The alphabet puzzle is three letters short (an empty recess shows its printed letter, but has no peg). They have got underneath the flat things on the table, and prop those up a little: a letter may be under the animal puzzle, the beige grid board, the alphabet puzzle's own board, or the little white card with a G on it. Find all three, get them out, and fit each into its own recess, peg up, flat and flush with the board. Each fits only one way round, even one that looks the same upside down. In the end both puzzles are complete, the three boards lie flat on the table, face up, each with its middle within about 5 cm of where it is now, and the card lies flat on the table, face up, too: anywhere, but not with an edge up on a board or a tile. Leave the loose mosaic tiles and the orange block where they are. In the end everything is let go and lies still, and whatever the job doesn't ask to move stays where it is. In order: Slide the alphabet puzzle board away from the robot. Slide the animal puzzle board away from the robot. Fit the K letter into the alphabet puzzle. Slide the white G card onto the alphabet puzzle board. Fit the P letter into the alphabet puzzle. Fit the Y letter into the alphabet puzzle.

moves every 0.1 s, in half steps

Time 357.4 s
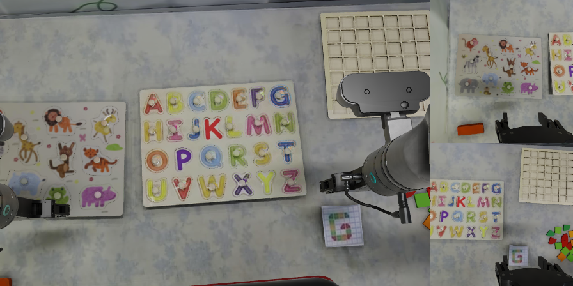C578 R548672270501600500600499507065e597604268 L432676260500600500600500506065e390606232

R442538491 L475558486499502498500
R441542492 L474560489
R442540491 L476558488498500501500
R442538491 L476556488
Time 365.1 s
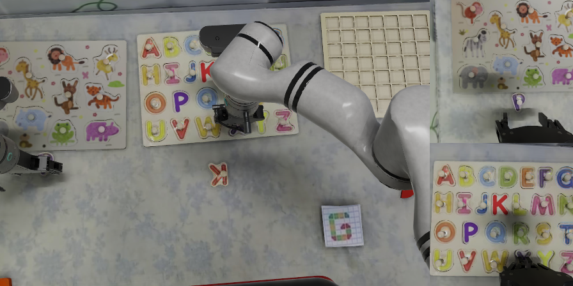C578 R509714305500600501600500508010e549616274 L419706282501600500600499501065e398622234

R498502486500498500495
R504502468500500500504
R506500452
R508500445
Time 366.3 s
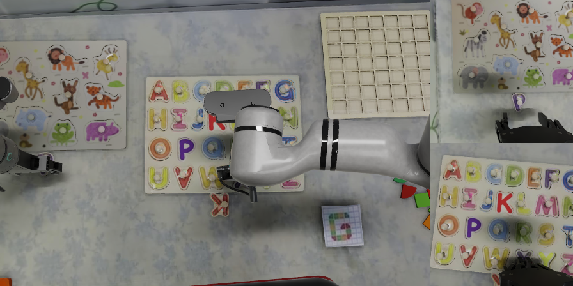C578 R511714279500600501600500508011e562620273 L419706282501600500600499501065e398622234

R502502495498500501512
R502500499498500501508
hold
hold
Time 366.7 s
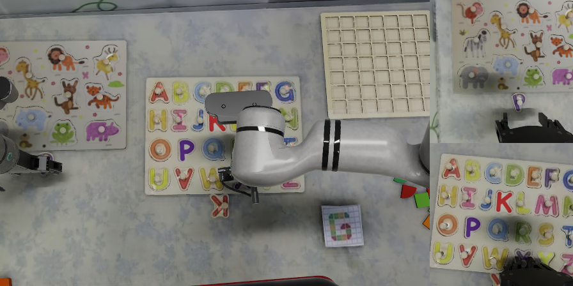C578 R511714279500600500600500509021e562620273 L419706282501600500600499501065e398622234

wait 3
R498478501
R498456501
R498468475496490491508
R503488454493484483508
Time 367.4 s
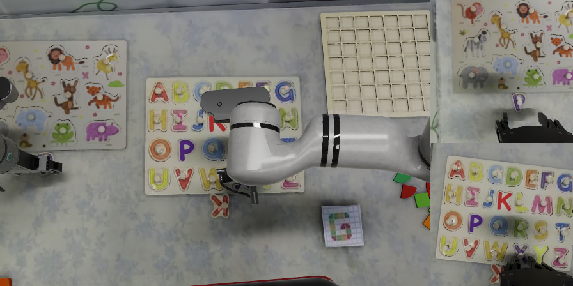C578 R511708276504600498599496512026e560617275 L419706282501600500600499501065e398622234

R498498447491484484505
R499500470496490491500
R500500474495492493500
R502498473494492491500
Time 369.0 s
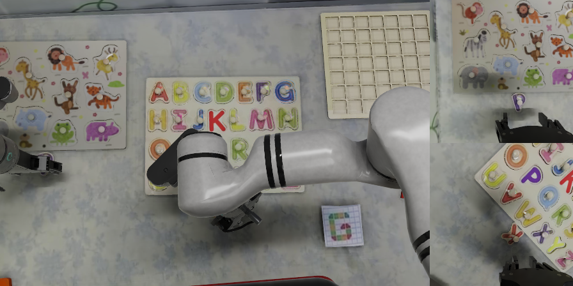C578 R511707262519598491563495578028e546615274 L419706282501600500600499501065e398622234

R501500502487430505500
R500500500493460503500
R500500500498492501500
hold
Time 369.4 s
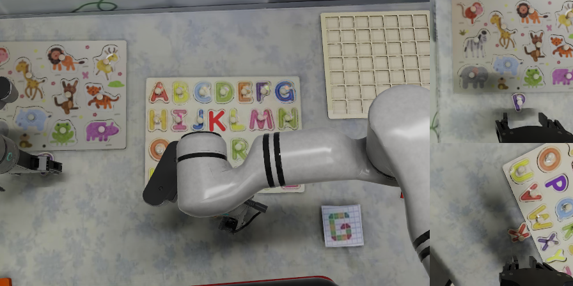C578 R511707262519598491542500591028e545614274 L419706282501600500600499501065e398622234

hold
R487504505500500500494 L510502520500500500494
R474506511502500499494 L522504538500500500494
R465508510500500500495 L532504552502500499488
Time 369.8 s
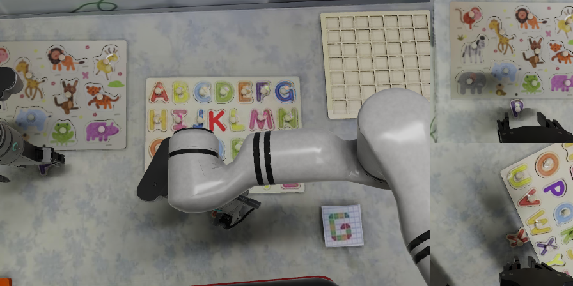C578 R508708264520598491543500590023e542614273 L421706287500600500600500502058e401622238

R465512510 L532506552500502500488
R473520509 L529508551500502500488
R479528502 L529508551502502499488
R490524497 L523512551500502500488
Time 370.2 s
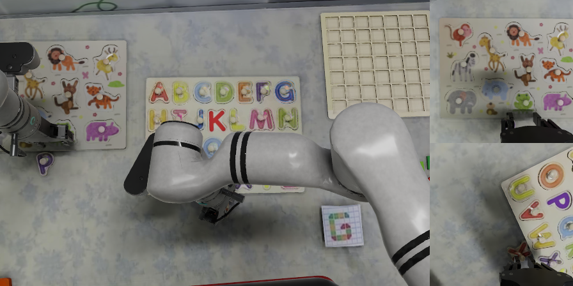C578 R503712266520598490543500590022e537615270 L425708296500600500600500502044e407622246

R497518499e490496497 L520514550500500500488
R500510500502500499494e494490502 L517520530502500499488
R498502501503500501494 L510526509500502500488
R500500500500498500489 L502522499497500499490
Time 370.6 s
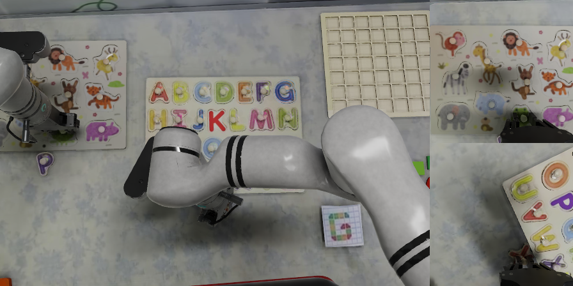C578 R503714266519598491543500590017e535615270 L427712302500600500600500502027e413622252

R501500502500500500491 L504512500499500498494
R500500500500500500492 L505506502502500499488
R500500500500500500494 L504502500500500500488
R500500500500500500495 L504502498500500500490
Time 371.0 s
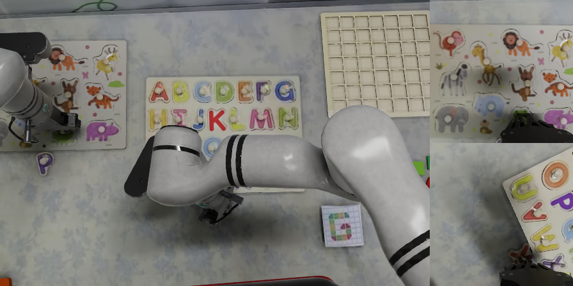C578 R503714266520598491543500590010e535615270 L427713302500600500600500502011e414623252

R500500500500500500495 L504500498500502500493
R500500500500500500504 L501502497500502500494
L501502497498500501494
L501502497497500499495
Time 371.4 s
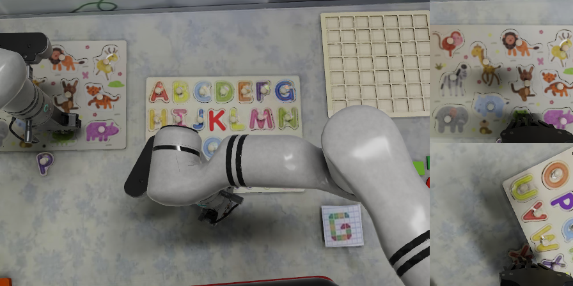C578 R503714266520598491543500590010e536614270 L427714302500600500600500502010e414623252

L501500497499500498504
R500478496
R499456492
R491462525505506507500e515464520
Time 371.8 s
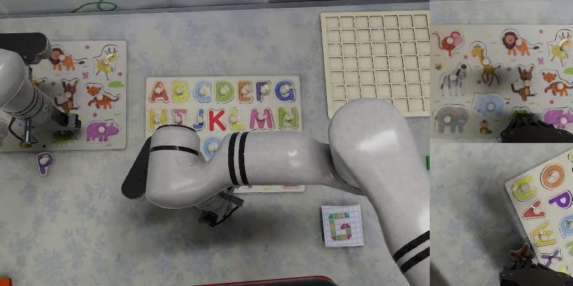C578 R503709265519598491543500590010e537612272 L427714302500600500600500501010e414623252

R483478559510512513500e524468521
R483482574513516516500
R488488546506512510500
R488494550506510510500 L502502495
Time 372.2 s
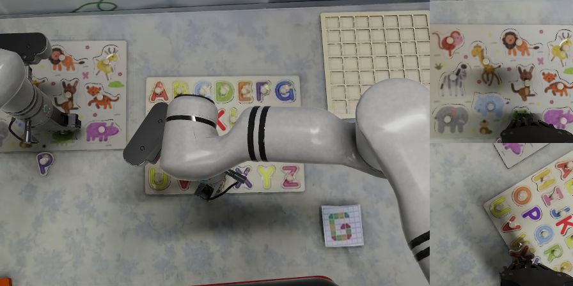C578 R500706277509599496551499586010e541608275 L427714302500600500600500502010e414623252

R482496561508514514500 L503502490
R480496573511518517500 L501502487
R487496548507512512500 L497502488
R489498548505510511500 L495502478
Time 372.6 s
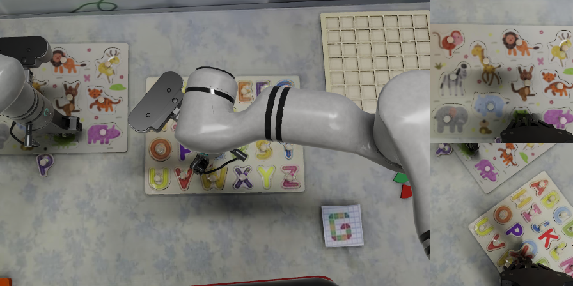C578 R496705288499600501559500580010e545607276 L428713300501600501600499502010e412624250

R482500561506514515500 L497502467
R481502570507518517500 L494504459
R488502546505510511500 L493504473
R489504548505510511500 L493504473
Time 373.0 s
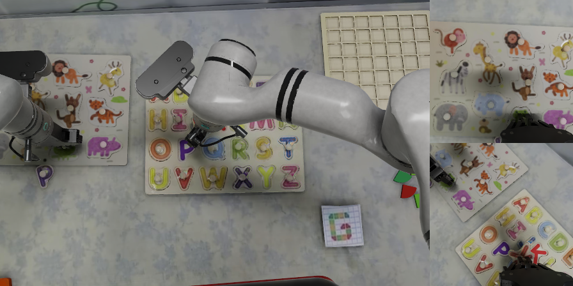C578 R493705300489599505566503575010e548608276 L428714295501600501600499502010e409625245

R481506560507514517500 L495502465
R480508568506518519500 L493504457
R487508542503510512500 L495504472
R494504511492548507500 L494502464
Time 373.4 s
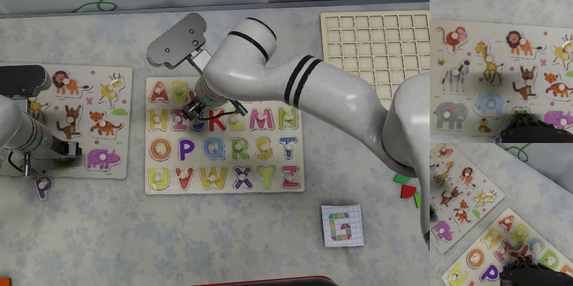C578 R490706311481598510577509563010e549611276 L428714289501600501600499502010e405627240

R493502494482588509500 L495502446
R497500499480598510500 L493504436e483518453
R499502498480596510500 L495504439e487518451
R499502498480596508500 L497504456
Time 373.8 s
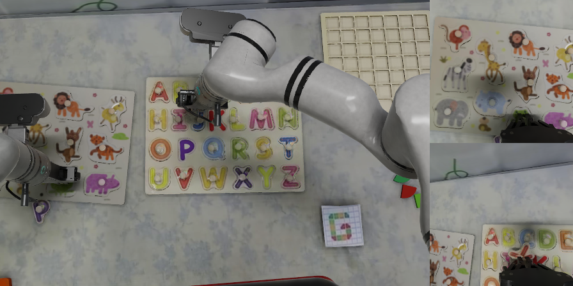C578 R490706311480598510597521491010e549611276 L428714278501600501600499502010e402629232

R499502498480596508500e498516494 L498502468
R499500498480598510500e501518493 L496502480499500503514
R503504497480598508500 L496502491499500503511
R501502497480596508500 L497502497498500501507
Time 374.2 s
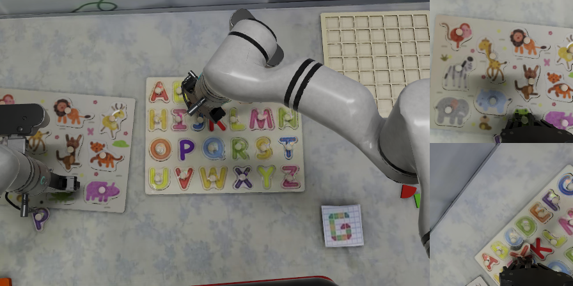C578 R490706311480598509561520423010e549614275 L428714274500600500600500502020e401629229

R499502498480596508500
R499502498480596508500 L499478503
R499502498480598508500 L500456504
R499502498482594509500 L488456481503502501509
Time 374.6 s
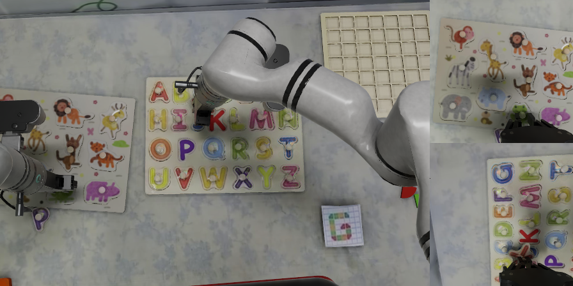C578 R490706311480598509489507401010e548615274 L428709274501600500600499502021e400628229

R499502498484588509500 L478468451501502502509
R500500500489556505500 L477484453499500503506
R500500500496516502500 L479494459
L480498456
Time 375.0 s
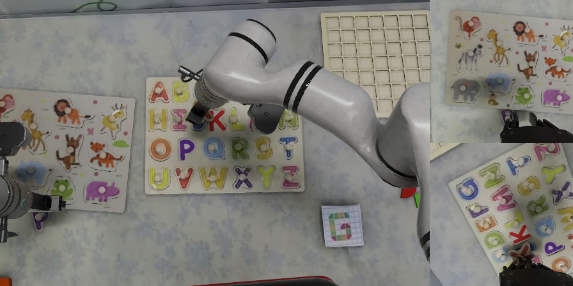C578 R490706310480598509457500410010e549615274 L424705264500600500600500501028e395626221

L477500455
L485500478
L489504483
L491506482
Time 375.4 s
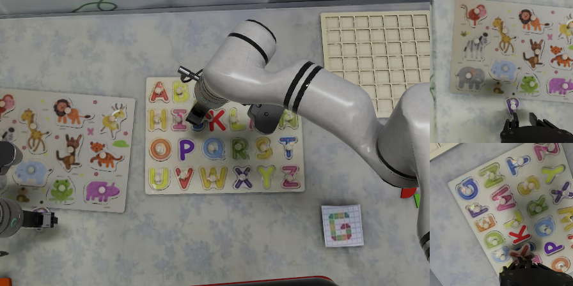C578 R490706310480598509457500410010e549615274 L422705259500600500600500501028e393625215

L489508479
Re498510494 L491506484
Re498510494 L493506488
R502504495 L493506488
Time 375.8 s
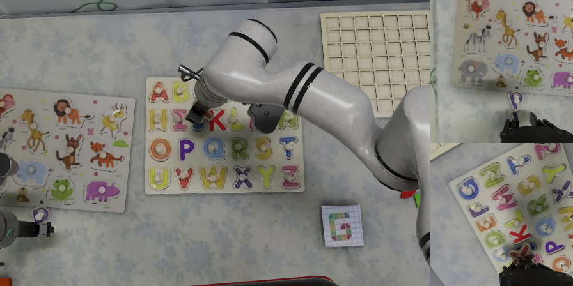C578 R490706311480598509457500410010e549617274 L420707255500600500600500502028e392624211

R500502496 L495504487
L495504487
L494504491e505506485
L497504497e505508491
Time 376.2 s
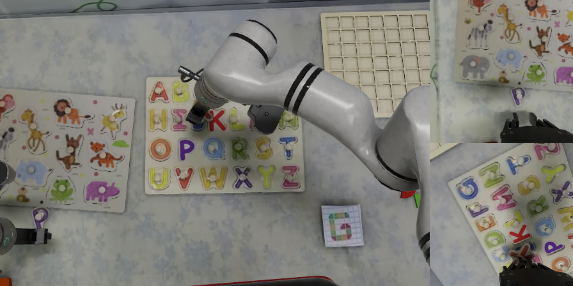C578 R490706311480598509457500410010e549617274 L419707252500600500600500501028e392624207

hold
hold
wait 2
R514508492
R525512488500498500500
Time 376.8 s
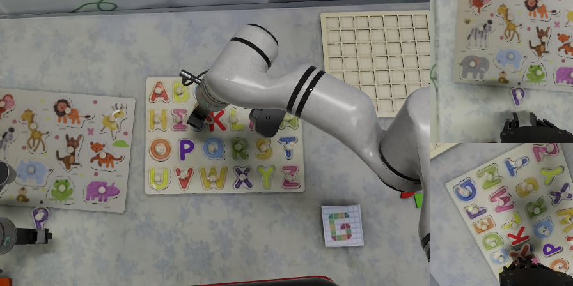C578 R491707309480598509458499409010e551618274 L419708252500600500600500501028e393625207

R531512492
R526510494
R519508494
R516506498
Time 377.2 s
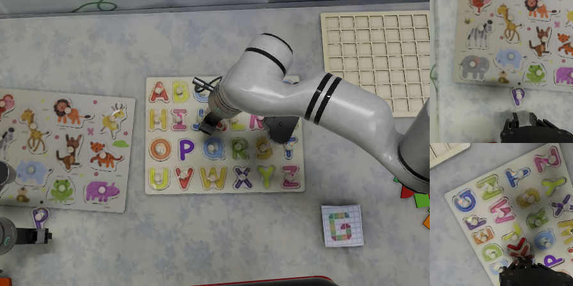C578 R495709307480598509458499409010e556620273 L419708252500600500600500501028e393625207

R511504500
R507508501e501518491
R503512501e495522489
R501518497
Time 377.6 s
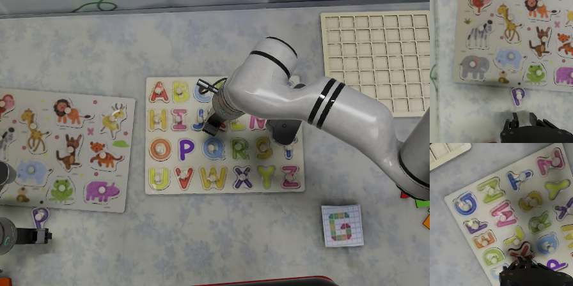C578 R496711307480598509458500409010e557622272 L419708252500600500600500501028e393625207

R499510498
hold
hold
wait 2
R498504501
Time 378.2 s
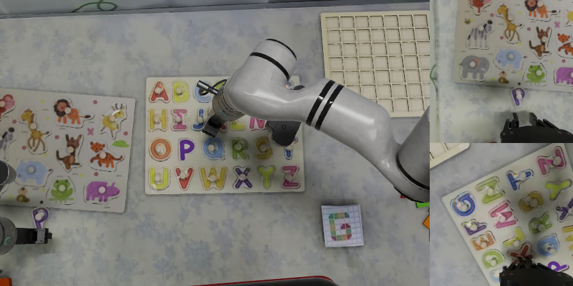C578 R496712307480598509458500409010e557623272 L419708252500600500600500501028e393625207

R498506501
R500508500
R501508502
R500506500
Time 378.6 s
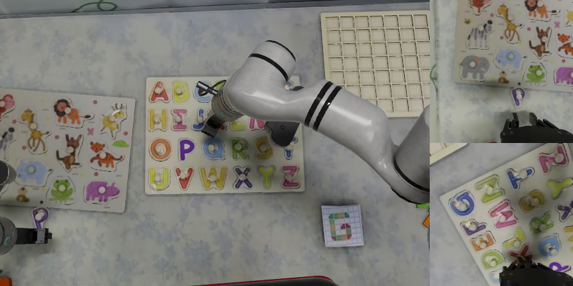C578 R496713307480598509458500409010e556624271 L419708252500600500600500501028e393625207

R500502500
R502502499499498498514
R502502499500498500510
R500500500500500500505
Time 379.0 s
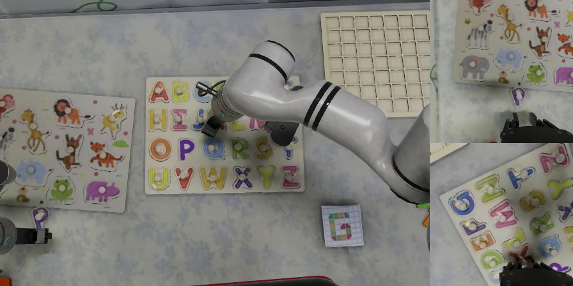C578 R496714307480598509459500409020e556623271 L419708252500600500600500501028e393625207

hold
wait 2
R502484499
R502466499
R489468509
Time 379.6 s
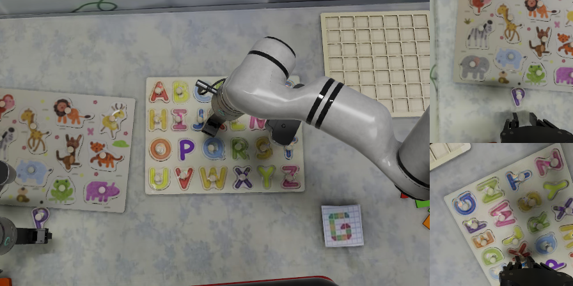C578 R496710307481598509458500409019e556622272 L419708252500600500600500501028e393625207

R479480513e474496500
R475488508e471500497
R480494504
R484492504
